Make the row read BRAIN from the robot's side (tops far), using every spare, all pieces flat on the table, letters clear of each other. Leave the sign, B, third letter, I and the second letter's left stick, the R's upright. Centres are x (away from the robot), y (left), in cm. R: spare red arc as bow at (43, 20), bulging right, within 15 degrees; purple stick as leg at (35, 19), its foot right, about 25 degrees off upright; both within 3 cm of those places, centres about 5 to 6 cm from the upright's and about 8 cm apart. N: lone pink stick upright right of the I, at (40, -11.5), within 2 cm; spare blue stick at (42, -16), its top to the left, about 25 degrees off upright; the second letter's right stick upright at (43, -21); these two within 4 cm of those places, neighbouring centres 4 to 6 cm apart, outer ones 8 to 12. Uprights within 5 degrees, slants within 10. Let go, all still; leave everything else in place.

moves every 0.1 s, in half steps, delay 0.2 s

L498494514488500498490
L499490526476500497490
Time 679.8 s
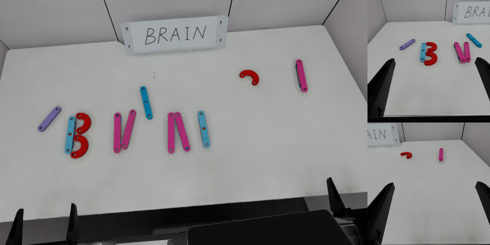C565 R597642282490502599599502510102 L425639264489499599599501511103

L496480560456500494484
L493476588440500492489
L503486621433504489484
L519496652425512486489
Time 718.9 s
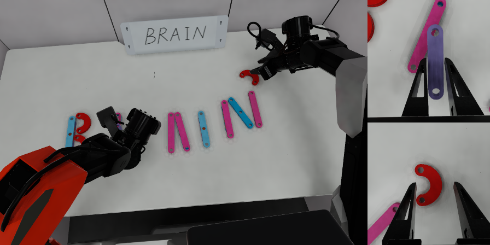C565 R558667376452579538563500578045 L457667313471578555588499548021

L502510498
L498504500
hold
hold
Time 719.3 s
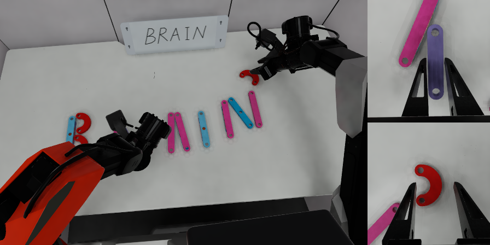C565 R558667376452579538563500578045 L459669312470579553587500549021

hold
L498520500500502500490
L500538498
L497542494
L497534494
L498520498
L498512498
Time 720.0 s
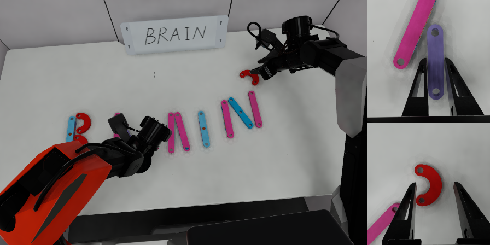C565 R558667376452579538563500578045 L459675312470579554587499549021

L498506498500500500516
L498504498500500500516
L498504498498500500511
L498502498
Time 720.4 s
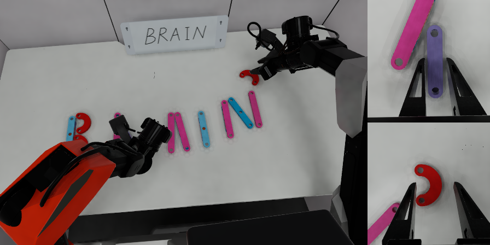C565 R558667376452579538563500578045 L459676312470579554587499549034

hold
hold
R502524500500498500500 L501486504
R506548501 L503470510
R506560497 L508446517
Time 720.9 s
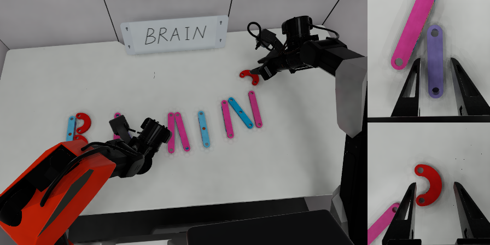C565 R558667377452578539562499578045 L458676311469579553587501549036

R503556494 L506430517
R501538496 L505436511
R501526496 L501448504
R501516496 L500470502
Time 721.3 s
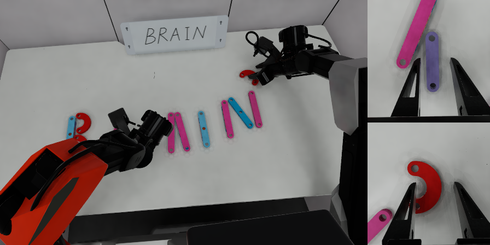C565 R558677377452579538562500578045 L459667313469579553587501549036

R501510496 L502484502
R501510494498500498464 L500492502
R501510494496500498464 L500494502
R501510494496500498478 L500494502
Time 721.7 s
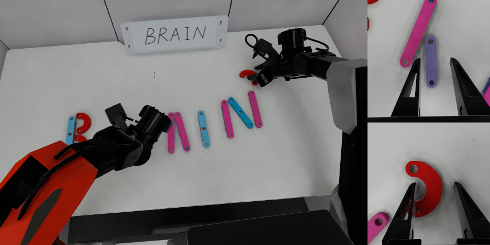C565 R558677378451578539562499579032 L459664313470579553587501549036

R501510494496500498487 L500494502
R501498496496500498487 L500496502
R502488498496500499487
R500490500
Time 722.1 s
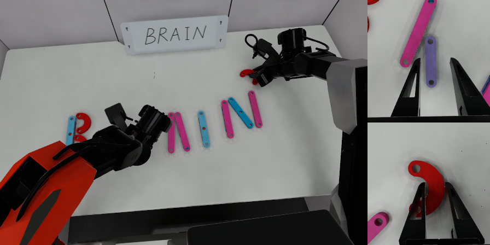C565 R558677377452579539562499579023 L459663314470579553587500549036

R498492504
R498494504
R498494502
R498494502
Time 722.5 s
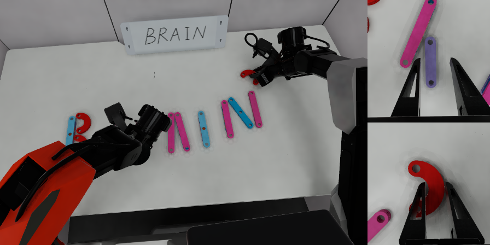C565 R559677377452580537562501579023 L459663314470579553587500549036

R498494502
R498494502
R500494502
hold
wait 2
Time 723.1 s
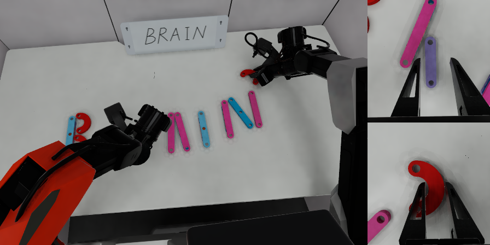C565 R558677377452579537562501579023 L459663314470579553587500549036

hold
R497480508 L483468492504506502505
R496460514 L466434484508510503505
R496436516 L439418472518518502500
R496428512 L420420464526528503500
R466428480502502500490 L419440459524522501500
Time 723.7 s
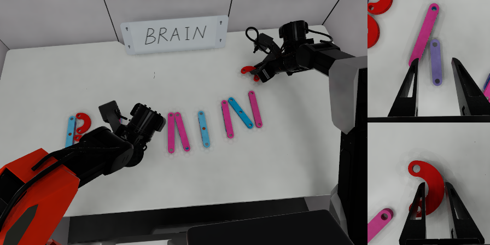C565 R558670379452580537562501579023 L454655312473576559592502540040

R438430452504504499490 L426454462523514497500
R405454421502502498490 L451478474514508498500
R392468412504504501490 L468498482508500499500
R389490409502506500490 L487502492
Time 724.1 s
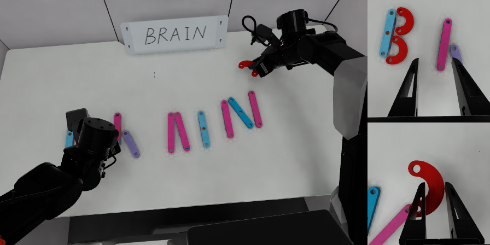C565 R548660372454580539565501576023 L441647305481568571596499527040

R388500413502506500490 L495504495
R388506415502506500490
R388508415502506500490
R386506417502506500490
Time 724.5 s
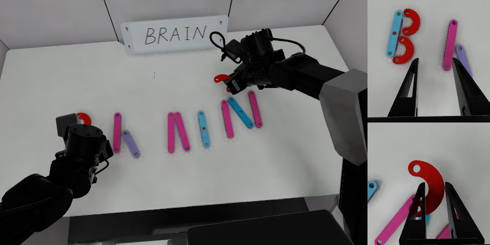C565 R528660356457580542570500571023 L439647305481567572596499527040

R386506417502506500490
R385512419500506500490
R385518419500506498490
R387526419500506498490
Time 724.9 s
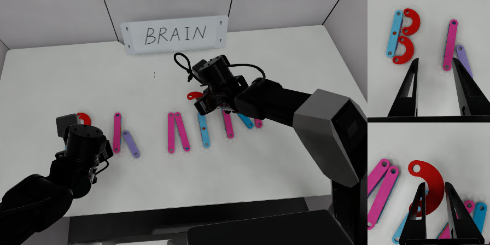C565 R506660340459579547576500565023 L439647305481567572596499527040

R388534417500504498490
R403540427498502498490
R413546436498502498490
R441548458
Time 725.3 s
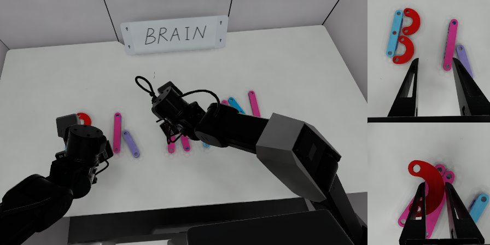C565 R485664325461578549579501562023 L439647305481567572596499527040

R459548473
R483550488
R494550497
R502538498
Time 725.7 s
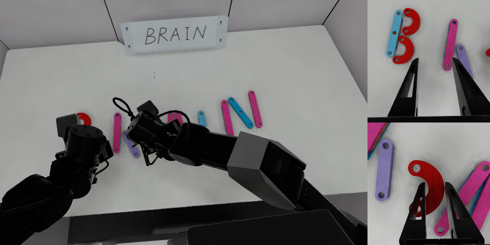C565 R476671319462579549579500561023 L439647305481567572596499527040

R502524498
R502510500500502498522
R500504502502502500522
R500502502502502500515
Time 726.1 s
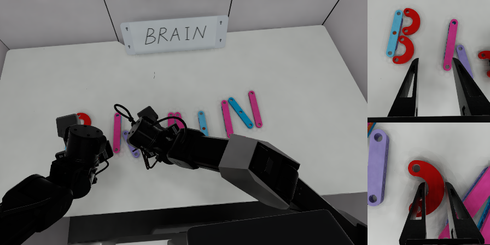C565 R477677319463579548579500561028 L439647305481567572596499527040

hold
hold
hold
R494482503
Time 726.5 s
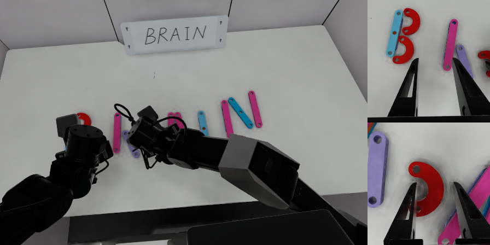C565 R477676319463579549580499561043 L439647305481567572596499527040

R487460506
R485436508
R489424507
R536398501502504502500
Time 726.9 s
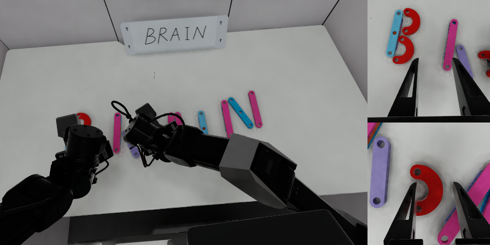C565 R476671320464580549580499560043 L439647305481567572596499527040

R579378496503506504500
R622390491505512507500
R644408494509516511500
R652444491509518507500 L519494507498498500500
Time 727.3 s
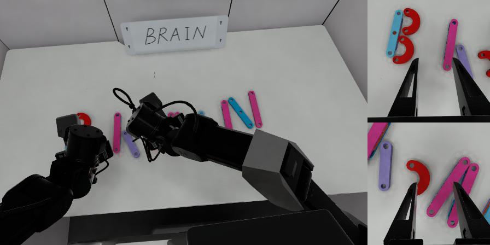C565 R487654319466579551582498557043 L439647305481567572596499527040

R650462493509520507500 L539486513498494500500
R646476495509520507495 L575496530494490497500
R646480495511522507495 L598514539488486498500
R646468495511524507495 L611540545482482500500
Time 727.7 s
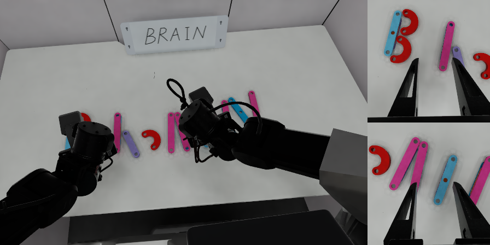C565 R516649318471575559589498546041 L445645307477568570594497534040

R646458493511522507500 L617562545480478499500
R646452497513522508500 L610580540480480501500
R648454497513524508500 L600592537479482503500
R648460495513524506500 L575588528483486504500
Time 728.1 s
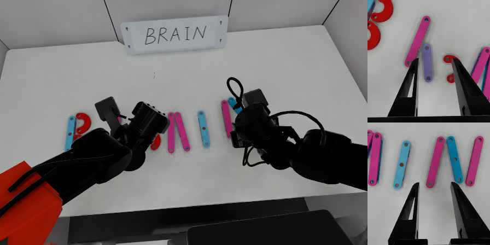C565 R544645317478571567595498532037 L465651315471574560587495549040

R646464495513522506500 L558582522487492504500
R642470492511518505495 L531562510491496505500
R642474494511518505495 L518542504494498503500
R620486495509516505500 L510522501
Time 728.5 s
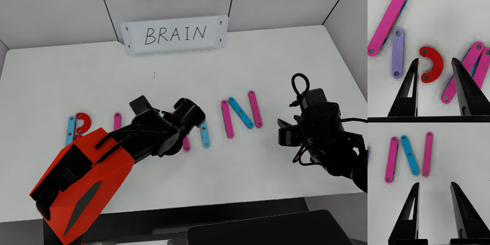C565 R571640317486566574598498520035 L476664319465578552583500556040

R599496495508516503500 L508508501
R565504496506510501500 L506502499
R539508497504508501500 L504502499
R516506498 L504502499
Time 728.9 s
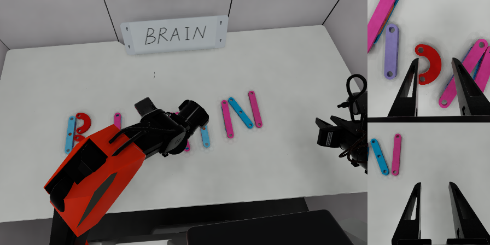C565 R590639316491563577599499512033 L476666319464578551582501557040

R506502499 L504502499
L504502499
hold
hold
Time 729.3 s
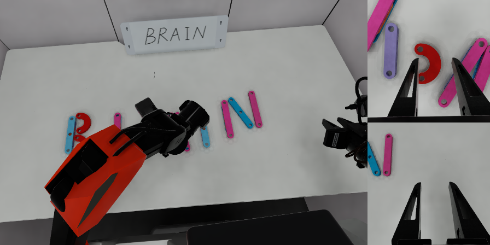C565 R592640316492562578599499511033 L477666319464579551582501557040

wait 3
L502526496500498500500
L505552493
L501562490
L497556494
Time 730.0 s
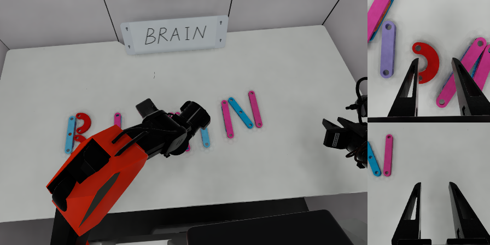C565 R592640316492562578599499511033 L478670319465578551582499558040

L496538498
L496526498
L496516498
L496512498
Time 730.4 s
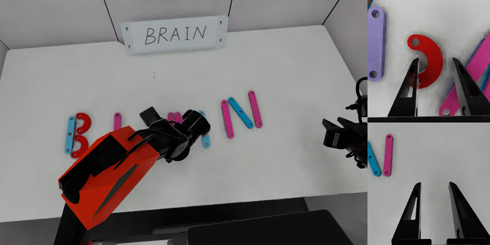C565 R592640316492562578599499511033 L478677318464579551582500558040

L496514498498498500469
L496514498498498500469
L498512498498500500483
L498512498498500500488
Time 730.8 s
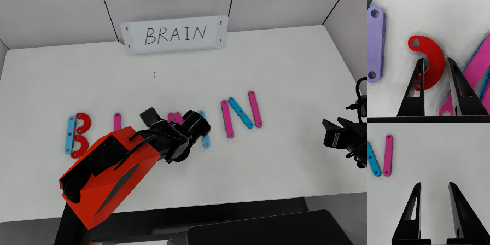C565 R592640316492562578599499511033 L478677318464578551582500558023

L498502498498500500488
L500490500496500499488
L500490500
L498494504
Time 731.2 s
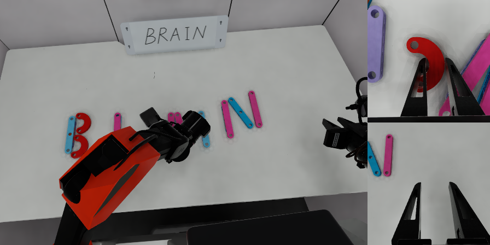C565 R592640316492562578599499511033 L478677318464579550582500558023

L498498502
hold
L498498502
L496498503
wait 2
L501480506
L506460513
L508436515
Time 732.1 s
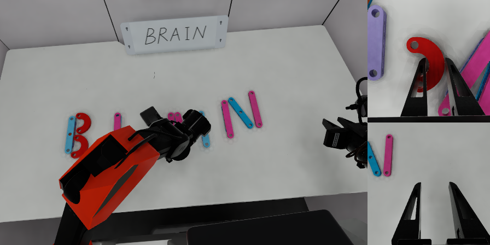C565 R592640316492562578599499511033 L478675318464579549582501558023

L504426513
L479430520504516499490
L454442528504532499490
L432470528502538496490
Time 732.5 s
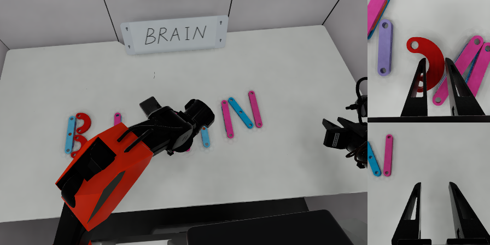C565 R592640316492562578599499511033 L479664321467579551585502552023

L430492529505542495490
L432510528504542497490
L436520530502542498490
L444526527502532498490
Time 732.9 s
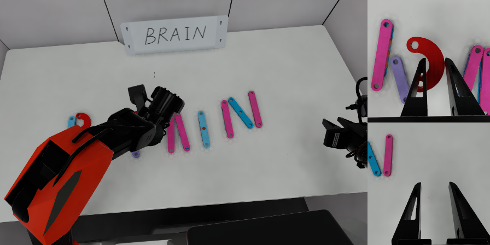C565 R592640316492562578599499511033 L468663328487579559598501521023

L449530524502524500490
L466526512500516500490
L479522505500506500490
L492514501
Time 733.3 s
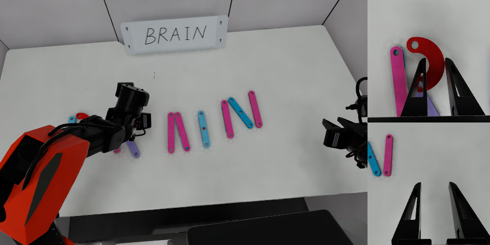C565 R592640316492562578599499511033 L460668333500579562600500500023

L496510499
L496506498
L498504498
L498504498
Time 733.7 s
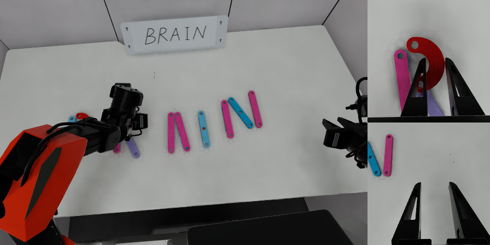C565 R592640316492562578599499511033 L459669333501578562600500499023

L498504500
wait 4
L498518500
L496536498
L495542495
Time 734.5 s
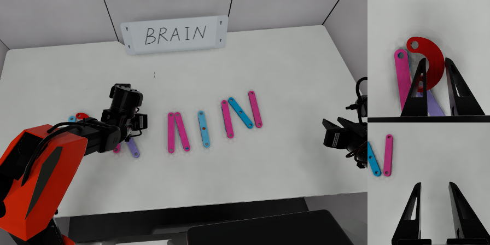C565 R592640316492562578599499511033 L459670333501578563600500499023

L497534496
L500518498
L500510498
L500504500500500500519
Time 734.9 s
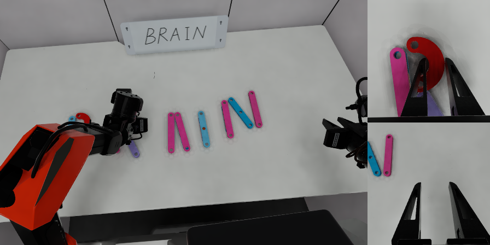C565 R592640316492562578599499511033 L458676332501578562600500499023

L500502500500500500519
L500500500500500500513
hold
hold
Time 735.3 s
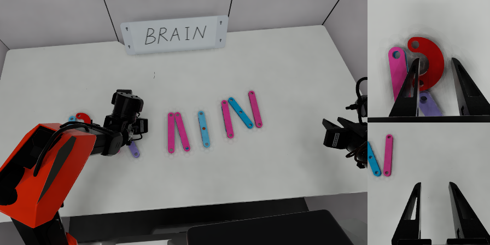C565 R592640316492562578599499511033 L458676333501578562600500499040

hold
L503480506
L504460515
L506432519
L506414517
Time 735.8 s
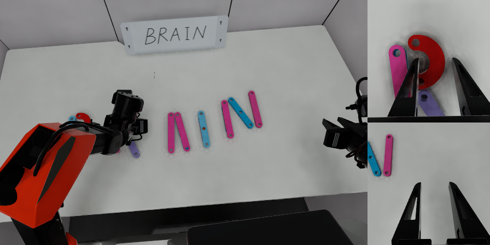C565 R592640316492562578599499511033 L458675333500580560600501499040

L483386488508498497492
L463366461512496498492
L436382435520494499495
L423406424527492497500
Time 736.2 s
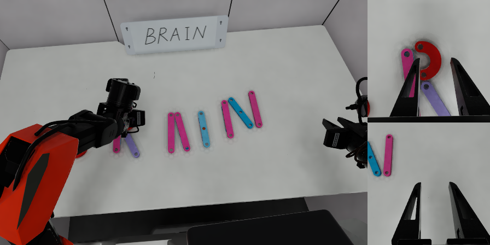C565 R592640316492562578599499511033 L455659330499580559600502499034

L413428410525488497500
L412426412527488497500
L412424416528488500500
L412428416526488499500
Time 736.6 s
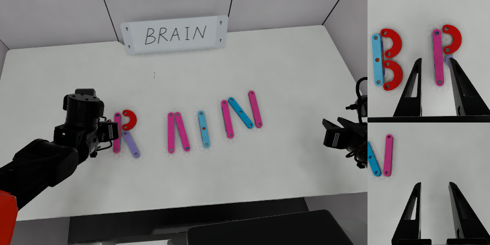C565 R592640316492562578599499511033 L440647315496572569600501505033

L425448428522490499500
L435468437516492500500
L459490458510494499500
L475500477508494499500
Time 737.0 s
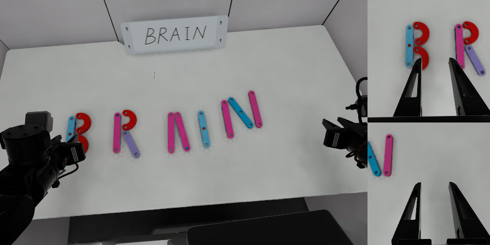C565 R592640316492562578599499511033 L426639301493564577600501509033

L491502491
L497498496
L500494500
L500494500
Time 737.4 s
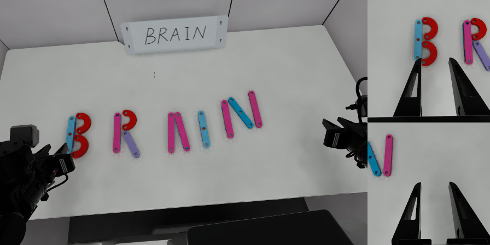C565 R592640316492562578599499511033 L423640298491562578599500511033

L500496500
L500496500
hold
hold
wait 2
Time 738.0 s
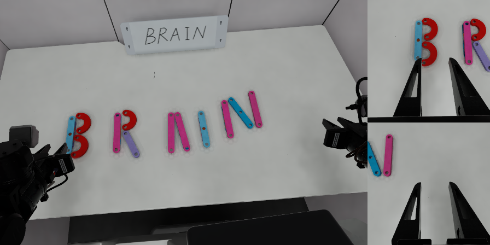C565 R592640316492562578599499511033 L423640298491562578599500511033

hold
hold
hold
hold
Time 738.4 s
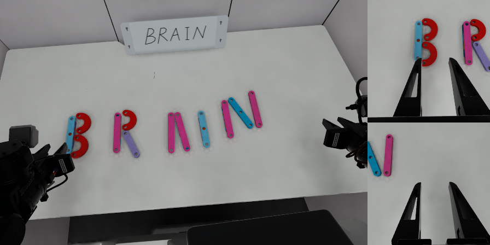C565 R592640316492562578599499511033 L423639298491562578599500511033

hold
hold
hold
hold
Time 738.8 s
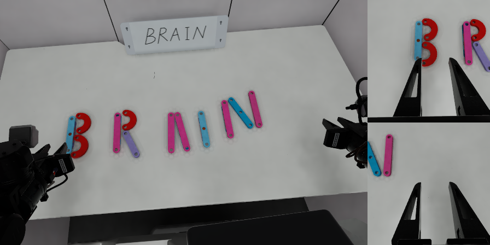C565 R592640316492562578599499511033 L423639298491562578599500511033

hold
hold
hold
hold
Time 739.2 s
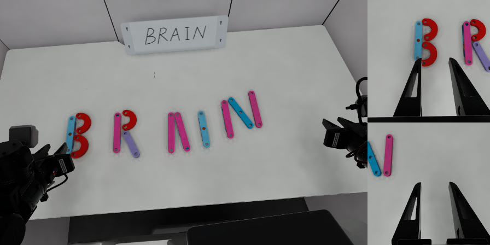C565 R592640316492562578599499511033 L423639298491562578599500511033

done
